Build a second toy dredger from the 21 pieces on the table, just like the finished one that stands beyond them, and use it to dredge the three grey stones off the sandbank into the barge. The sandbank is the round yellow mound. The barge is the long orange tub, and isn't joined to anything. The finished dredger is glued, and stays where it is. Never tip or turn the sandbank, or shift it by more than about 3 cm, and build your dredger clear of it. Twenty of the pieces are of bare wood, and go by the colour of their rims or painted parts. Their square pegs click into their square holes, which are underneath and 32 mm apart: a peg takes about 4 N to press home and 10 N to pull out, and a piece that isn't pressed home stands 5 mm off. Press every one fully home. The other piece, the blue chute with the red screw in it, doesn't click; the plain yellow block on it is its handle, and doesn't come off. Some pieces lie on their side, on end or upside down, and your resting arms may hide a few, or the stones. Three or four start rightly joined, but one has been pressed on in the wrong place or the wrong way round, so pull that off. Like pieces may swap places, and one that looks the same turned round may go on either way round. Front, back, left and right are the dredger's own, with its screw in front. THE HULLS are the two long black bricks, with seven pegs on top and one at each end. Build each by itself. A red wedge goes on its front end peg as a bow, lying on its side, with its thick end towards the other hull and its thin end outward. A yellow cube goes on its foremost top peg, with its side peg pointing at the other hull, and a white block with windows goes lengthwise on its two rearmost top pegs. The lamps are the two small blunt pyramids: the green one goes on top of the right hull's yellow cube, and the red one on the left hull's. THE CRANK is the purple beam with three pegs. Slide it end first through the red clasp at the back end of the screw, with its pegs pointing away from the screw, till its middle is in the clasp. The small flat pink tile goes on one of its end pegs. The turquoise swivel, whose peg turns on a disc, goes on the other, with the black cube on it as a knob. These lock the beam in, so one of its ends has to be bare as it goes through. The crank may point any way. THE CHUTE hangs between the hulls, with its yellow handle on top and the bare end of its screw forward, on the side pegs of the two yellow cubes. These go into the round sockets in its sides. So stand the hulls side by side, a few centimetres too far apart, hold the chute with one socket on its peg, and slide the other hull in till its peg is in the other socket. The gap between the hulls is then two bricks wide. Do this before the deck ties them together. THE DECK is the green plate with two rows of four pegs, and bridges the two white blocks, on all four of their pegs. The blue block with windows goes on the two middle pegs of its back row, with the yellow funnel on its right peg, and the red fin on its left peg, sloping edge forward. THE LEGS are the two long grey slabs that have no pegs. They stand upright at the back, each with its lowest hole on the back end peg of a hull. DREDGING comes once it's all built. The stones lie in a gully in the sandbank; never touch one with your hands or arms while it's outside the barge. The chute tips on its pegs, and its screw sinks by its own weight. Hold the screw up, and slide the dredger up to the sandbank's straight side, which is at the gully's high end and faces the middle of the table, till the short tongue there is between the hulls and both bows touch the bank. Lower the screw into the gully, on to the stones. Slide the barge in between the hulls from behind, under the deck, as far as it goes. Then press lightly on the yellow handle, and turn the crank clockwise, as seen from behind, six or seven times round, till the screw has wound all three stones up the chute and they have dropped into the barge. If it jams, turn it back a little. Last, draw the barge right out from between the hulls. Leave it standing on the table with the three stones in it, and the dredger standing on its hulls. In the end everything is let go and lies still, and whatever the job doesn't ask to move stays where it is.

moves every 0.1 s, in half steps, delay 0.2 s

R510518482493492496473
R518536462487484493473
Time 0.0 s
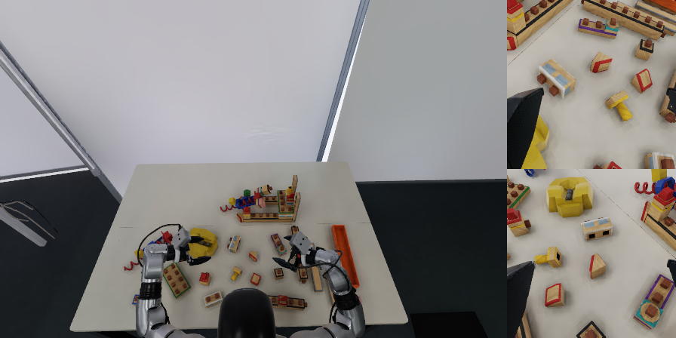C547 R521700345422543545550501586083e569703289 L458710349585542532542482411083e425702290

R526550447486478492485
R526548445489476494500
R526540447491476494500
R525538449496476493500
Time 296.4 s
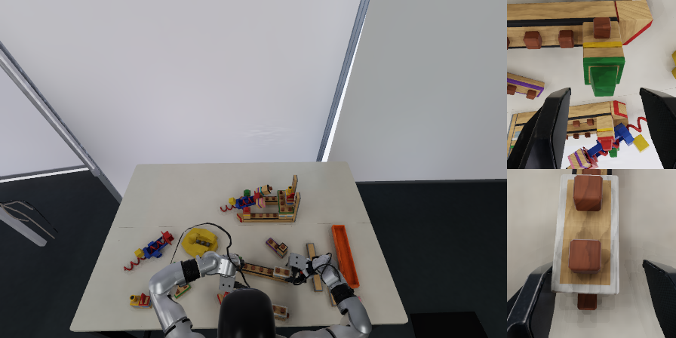C547 R530741339430570512516500599052e571700288 L482728342508589545403497523043e436681307

L510466501497452441500
L504458504498448434500
L503452508499448432500
L496448510499446432500
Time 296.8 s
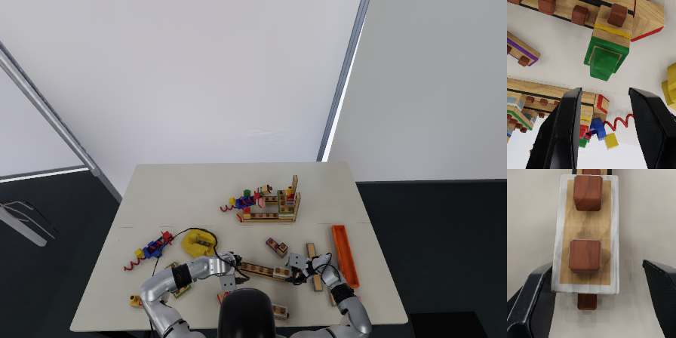C547 R530741339430570512516500599052e571700288 L482724343520586547403524496031e430683302

L492446514499446432500
L479446516501446431500
L472446520502446432500
L458448523502446432500
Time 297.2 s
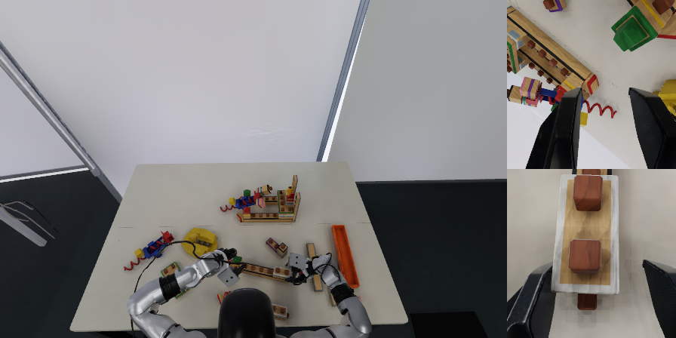C547 R530741339430570512516500599052e571700288 L480716345535575556427559466031e424685295

L452448526504448431500
L437452530505446432500
L430452532507446433500
L418456532508446432500
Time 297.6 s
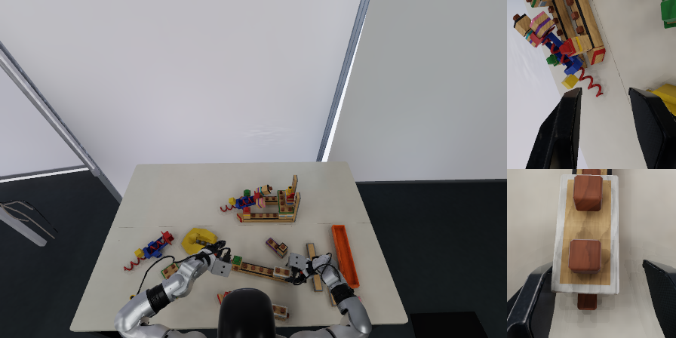C547 R530741339430570512516500599052e571700288 L472708350541559570472580448031e419685286

L411460530508446432500e487518456
L401466532509444433500e491528460
L397466531511444435500
L387478526511442435500
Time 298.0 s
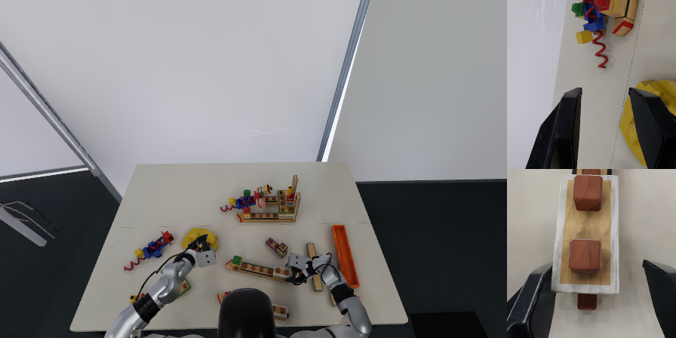C547 R530741339430570512516500599052e571700288 L457703355535544583524581447031e416687278

L383490519509440436500
L377506511508440438500
L376518504505440441500
L377538494502438441500
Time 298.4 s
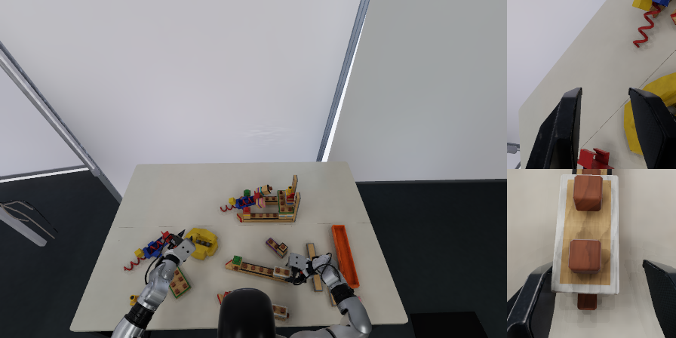C547 R530741339430570512516500599052e571700288 L437702359516530594570564468031e416694272

L377550485501438442500
L378564478498438442500
L381572473497438443500
L385580468494440443500
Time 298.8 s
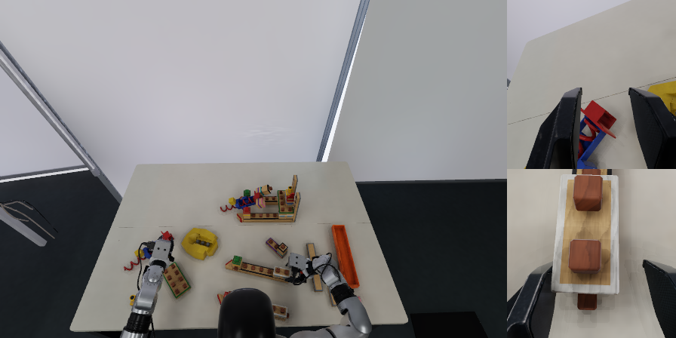C547 R530741339430570512516500599052e571700288 L416709358491527596595532500031e419704269

L391588466491440444500
L405580468493446448500
L422572471493450453500
L445556479493460465500e517516528
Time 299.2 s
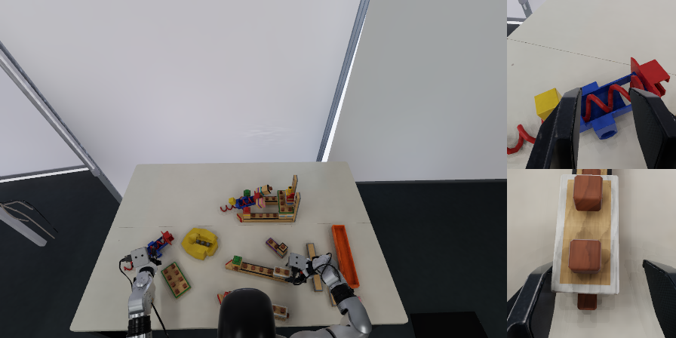C547 R530741339430570512516500599052e571700288 L396724353468538587593497536031e423712270

L463542489493468470500
L480524492494482486500
L487512490494492497500
L500506494
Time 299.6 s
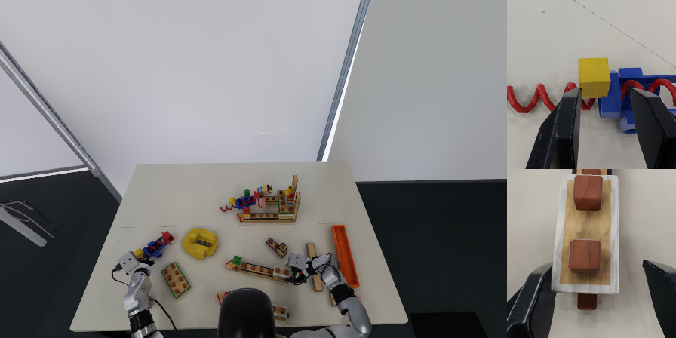C547 R530741339430570512516500599052e571700288 L387733351458549577578477558031e426715275

L501504496496502504500
L500502497497502506500
L501502499497502506500
hold
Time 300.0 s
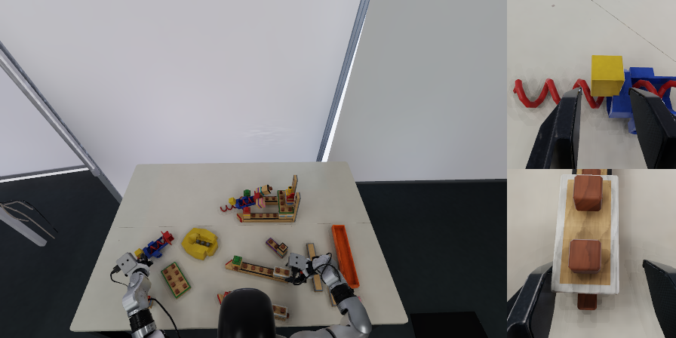C547 R530741339430570512516500599052e571700288 L386734350457551575576476560031e426715275

hold
hold
hold
hold
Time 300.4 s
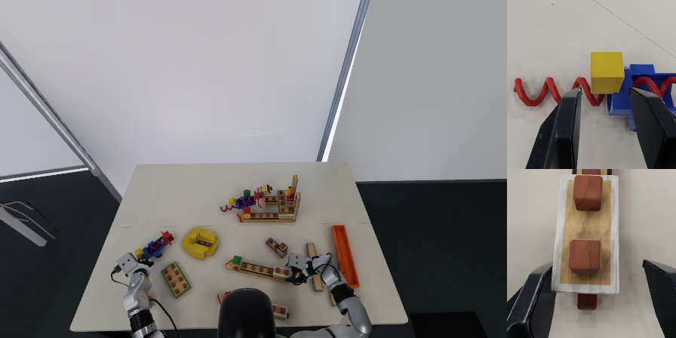C547 R530741339430570512516500599052e571700288 L386734350457551575577478559031e426715275

L492508514
L485514530503498503500
L479522536
L478526531
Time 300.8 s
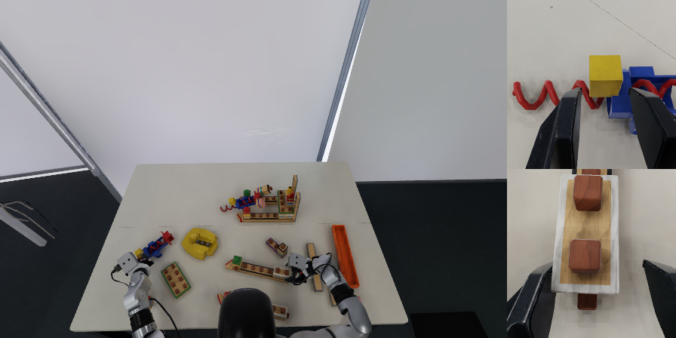C547 R530741339430570512516500599052e571700288 L386734351457550575578478559031e426714276

L485528524
L486520517
L492512509
L496506504
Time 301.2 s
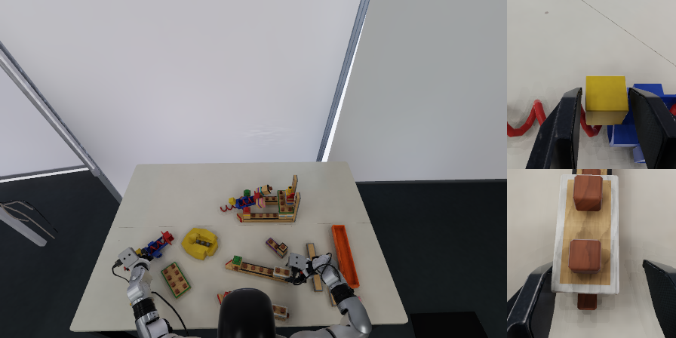C547 R530741339430570512516500599052e571700288 L383738357456549575577478560031e427712283

L500502503499500499478
L501498504500500500478
L501498501500500500487
L501498501500500500486
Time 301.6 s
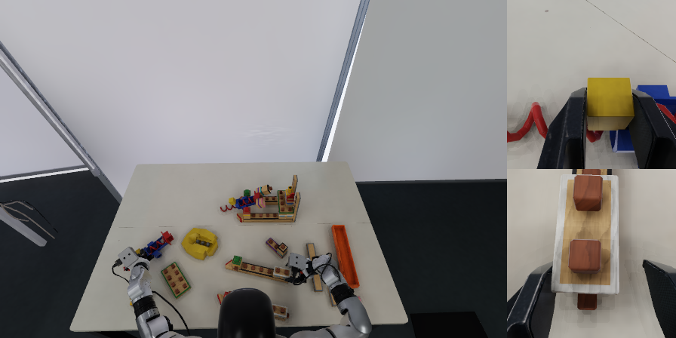C547 R530741339430570512516500599052e571700288 L382739357456549575577478560024e427712284

L501498501500500500486
R493512493500506497500 L501474501
R484526487500510497500 L501452501
R477530489500508497500 L537438503513522498490
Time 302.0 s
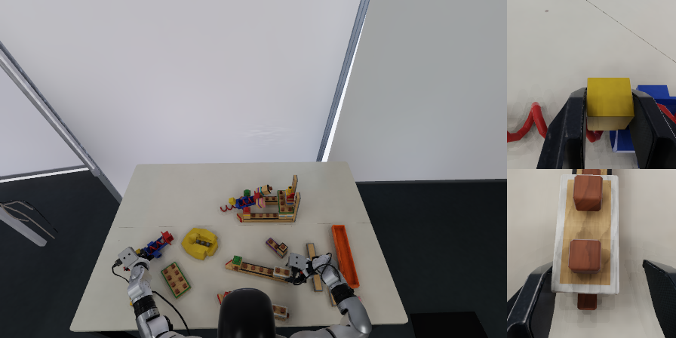C547 R530742339430570512517500599052e571701288 L382739357456550575577479560024e427712284

R475528497 L569426507527544498490
R477526500 L610432499531560497490
R483522503 L634436495530564498490
R492514503 L646438483524560498490
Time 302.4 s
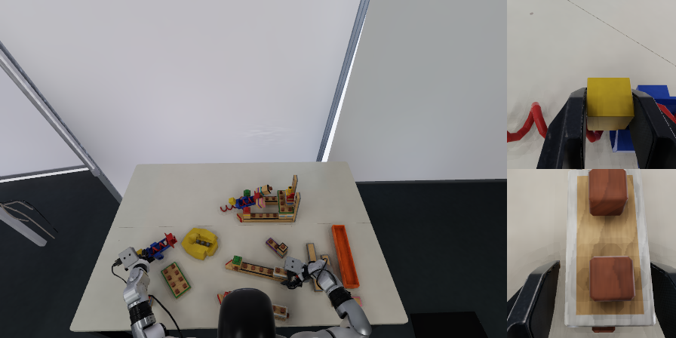C547 R526746337431571515521500598052e570702286 L389734355467549581585478548024e425712278

R497508500 L647440476517556497490
R499504499500500500467 L644444468511550494490
R497502500500500500467 L643448464506546494490
R497502500500500500480 L641456462503538491490
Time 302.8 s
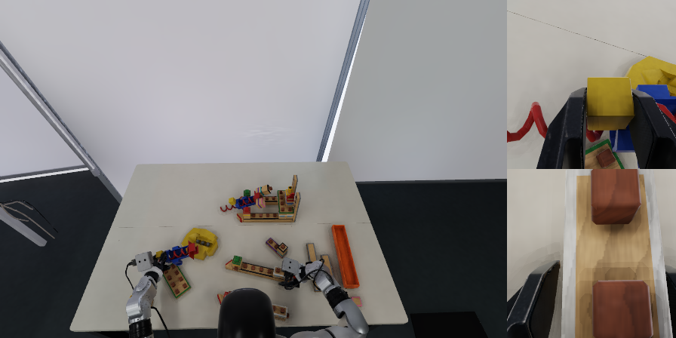C547 R525748338431571515521500598046e569704287 L413727351498543590596475514024e424714267

R499502499499500499489 L640466461499534490490
R499502499499500499489 L640476461496528487490
R499502499500500500489 L638484459493524487490e527530515
L631496464493522485490e531532520
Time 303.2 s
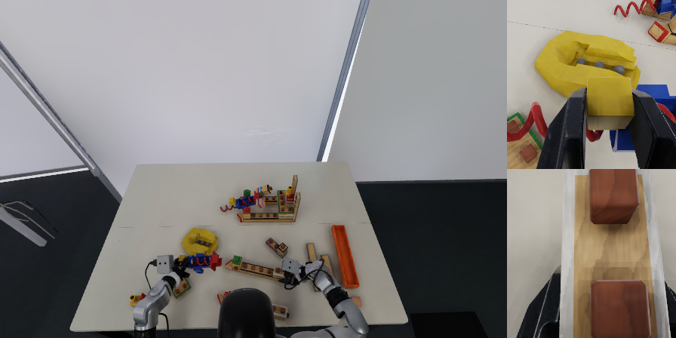C547 R525748338431571515521500598031e569704287 L437722345520544587596473493024e426716264

L620504467491520483490
L589518475491514486490
L571524482491514486490
L538516493496506487490
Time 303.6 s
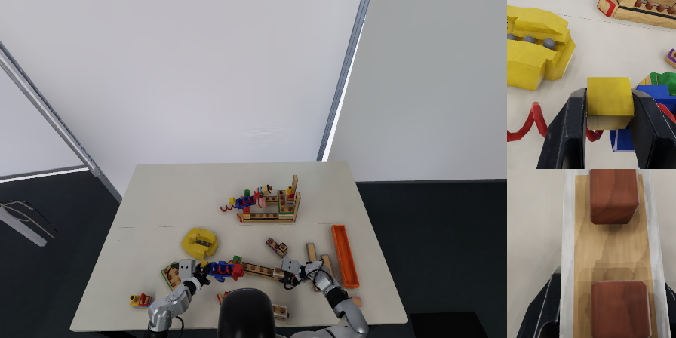C547 R525748338431571515521500598031e569704287 L458722339532548582593467483024e430720267

L516506498497502492490
L507496501500500492490
L507494501501500493490
L507494501500500492490
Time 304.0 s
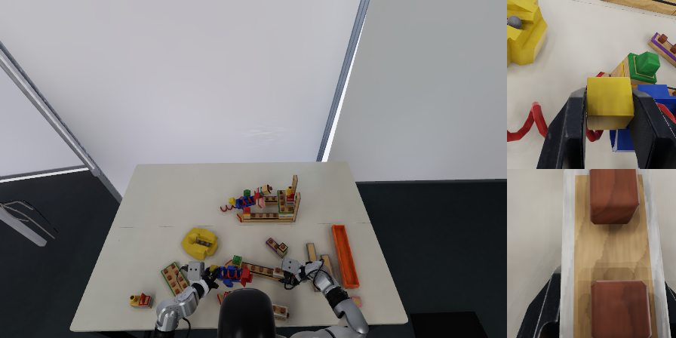C547 R525748338431571515521500598031e569704287 L464726338537549579591464480024e432722267

L507494501501500490490
L506494500501500493490
L503496500
hold
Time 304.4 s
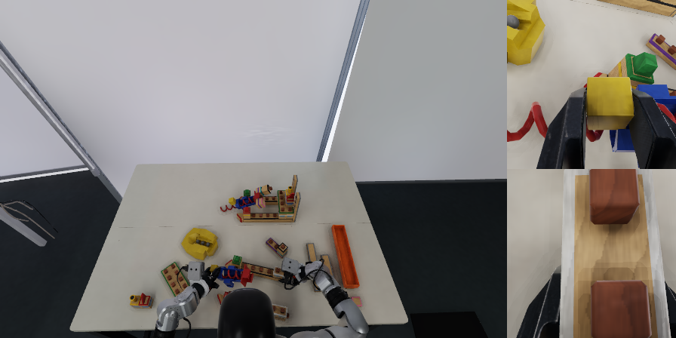C547 R525748338431571515521500598031e569704287 L465725338537549579591463480024e433722267

hold
R499506499 L499510501
R499508499 L499518501
R499508499 L496528501
R500508497 L496530501
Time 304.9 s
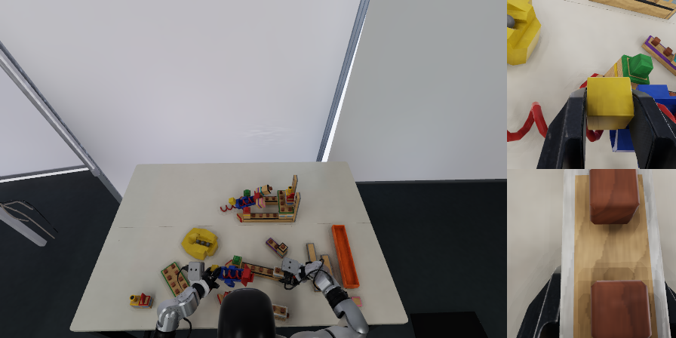C547 R525748338431571515521499598031e569704287 L465725338539547579590461480024e433723266

R500508497 L499524501
R500508497 L500518503
R500508497 L501518501
R500508497 L501520501
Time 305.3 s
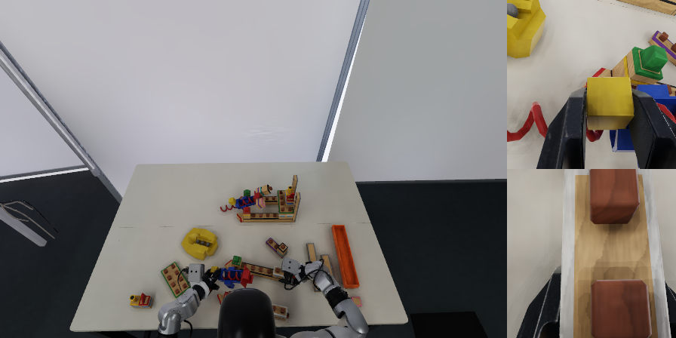C547 R524748338431571515521499598031e569704287 L465730338538548579590461480024e435724264

R500508497 L501520501
R500508497 L501518501
R500508497 L501512501
R500508497 L501506501
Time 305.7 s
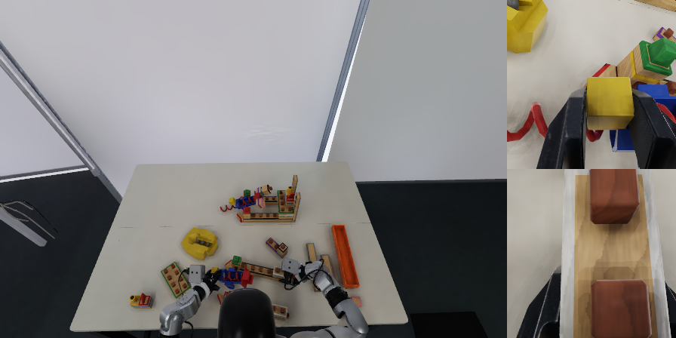C547 R524748338431571515521499598031e569704287 L465732338538548579590461480024e436725263

R500508497 L503504500
R500508497 L503502500
R500508497
R500508497
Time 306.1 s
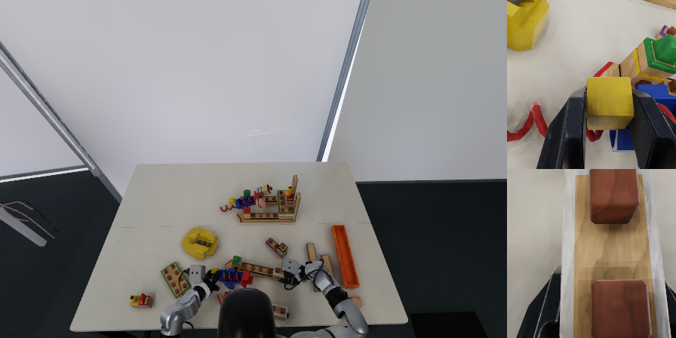C547 R524748338431571515521499598031e569704287 L465733338538548579590461480024e436725262

R500508497
R500508497
R500508497
R500508497
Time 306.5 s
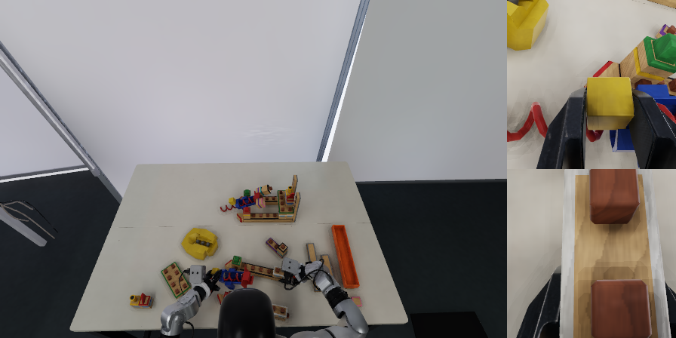C547 R524748338431571515521499598031e569704287 L465734338538548579590461480024e436725263

R500508497
R500508497
R500508497
R500508497 L501500504
R500508497 L501500507
R500508497 L501500510
R500508497 L500500508
R500508497 L499500507
R500508497 L496500507
R501508496 L497498506501500499490
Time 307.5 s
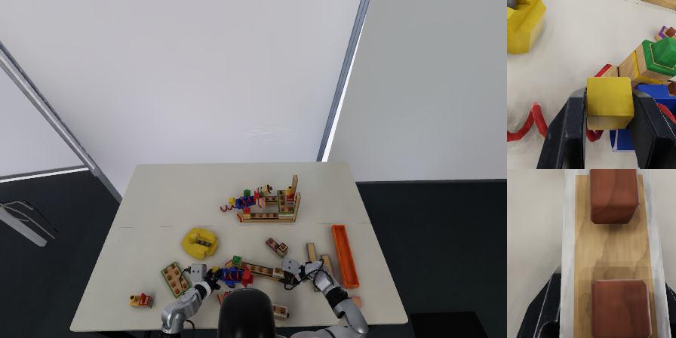C547 R524748338431571515521499598031e569704287 L465733339539548579590461480024e436725264

R501508496 L500496506
R501508496 L501498507
R501508496 L503500506
R501508496 L501502507
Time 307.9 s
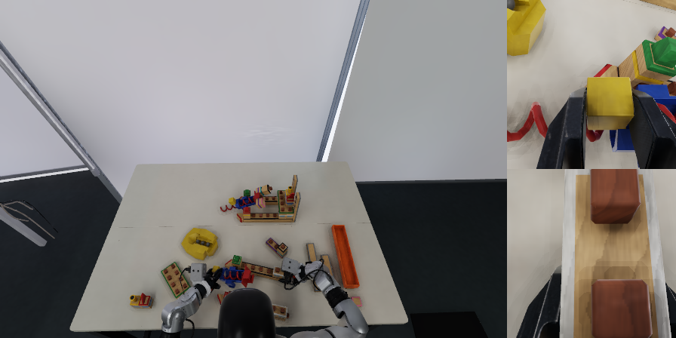C547 R524748338431571516521499598031e569704287 L465734340539548579590461479024e436725264

R500508494 L499502507
R500508494 L499500510
R500508494 L499498510
R500508494 L500496511
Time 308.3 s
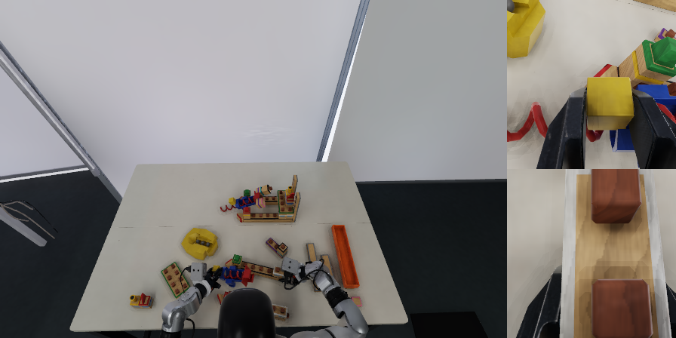C547 R524748338431571516521498598031e569704287 L466734341539547579590461479024e436725265

R500508494 L499494513
R501508493 L499494510
R501508493 L499494507
R500508492 L499494507
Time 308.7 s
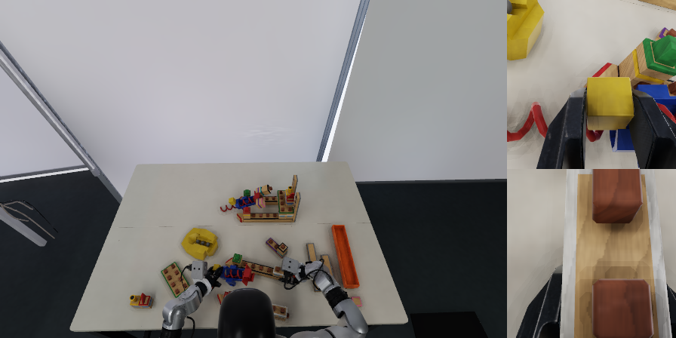C547 R525748339431571517522498598032e569704287 L466734342540548578590461479024e437725266

R500508492 L499494507
R500508492 L497494506
R500508492 L499496504
R500508492 L499496504
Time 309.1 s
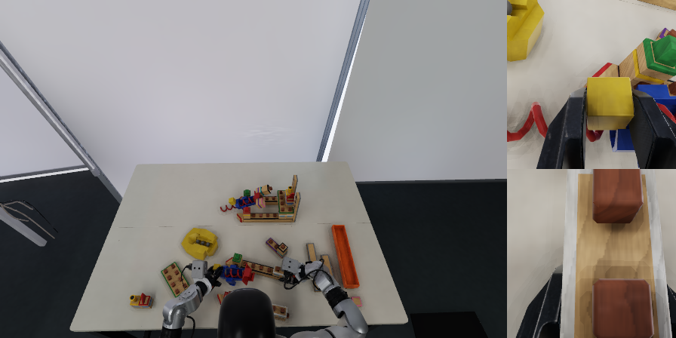C547 R525748339431571517522498597032e569704287 L466734342539548578590461479024e437725267

R500508492 L499496504
R500508492 L499496504
R500508492 L497496503
R500508492 L497496503
R500508492 L499496501
R500508492 L499496501
R500508492 L499496501
R501508490
R498508487494496500490 L496494499
R496508484494494500490 L490492496
R494510483493494501490 L491492497
R494510480492494500490 L499500490
R498510482492496500490 L499502493
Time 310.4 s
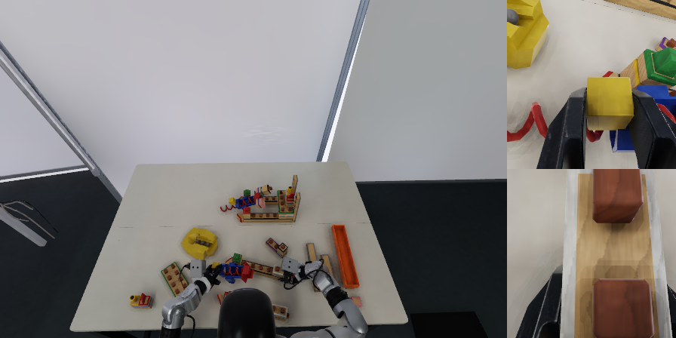C547 R524748339431570517522497598032e569704287 L465732343538546580590460480024e436725267

R498510482492496500490 L499502493
R498510482493496499490 L501502493
R500510483493496499490 L503500494
R500510483493496499490 L506502494
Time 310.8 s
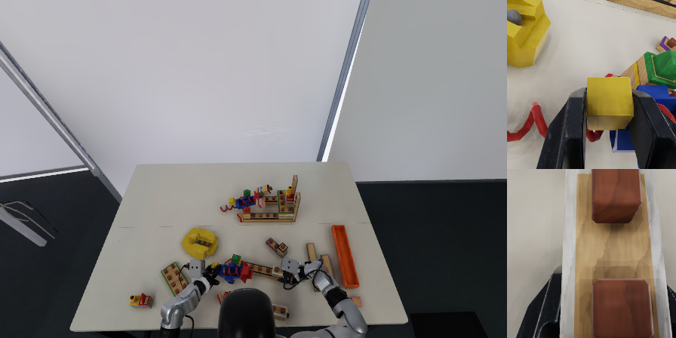C547 R523748339430570516521498598031e569704287 L464732343538547580590461480024e436725267

R500510483492496500490 L508504494
R501510484493496499490 L507506493
R500508486493496499490 L506510494
R500508486493496499490 L503510494
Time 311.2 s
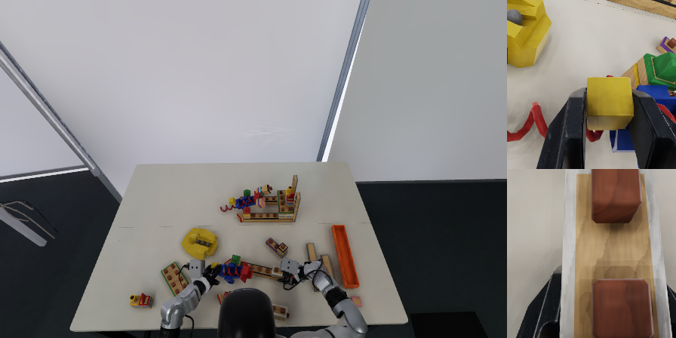C547 R523748338430570516520498598031e569704287 L464732343538547580590461481024e436725267

R500508486493496499490 L499508496
R501508484493496499490 L503506494
R500508486494496500490 L503506494
R500508486494496500490 L503506494
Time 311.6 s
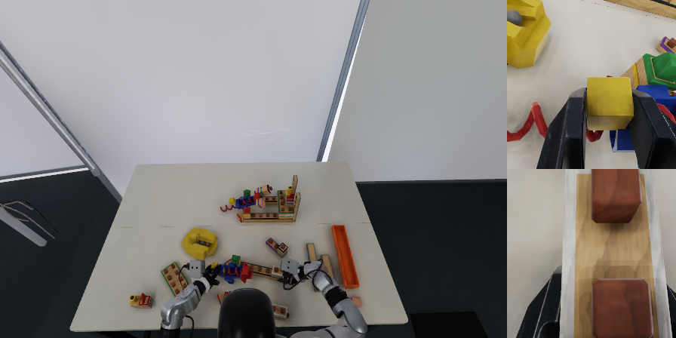C547 R523748338430570516520498598031e569704288 L464732343538546580590461480024e436725266

R500508486494496500490 L504504493
R500508486493496499490 L503506494
R500508486493496499490 L503506494
R500508486493496499490 L504506496
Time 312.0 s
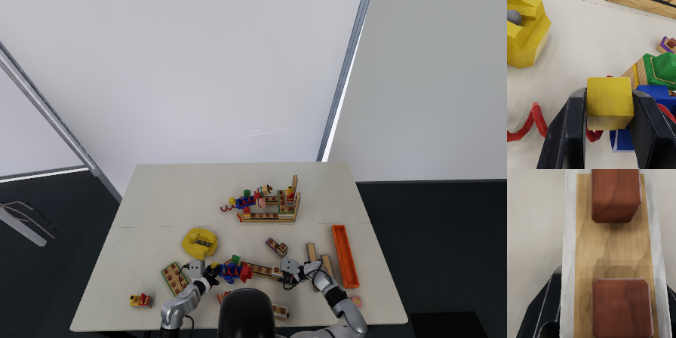C547 R523748338430570516520498598031e569704288 L464732343538546580590461480024e436725266

R500508486494498500490 L504504496
R500508486494498500490 L504504496
R500508486494496500490 L504504496
R500508486494496500490 L503502497
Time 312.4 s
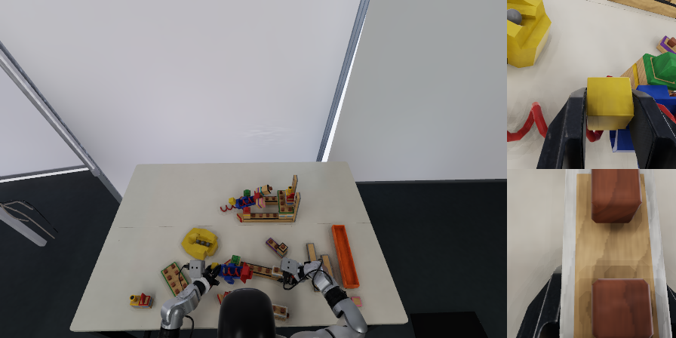C547 R523748338430570515520498598031e569704288 L464732342538547580590461480024e436725266

R500508486494498500490 L503502497
R500508486494498500490
R500508486494498500490
R500510486494498500490
R501504493497500500490
R503500500500502500490
R501502499500500500524
R501502499499500501524
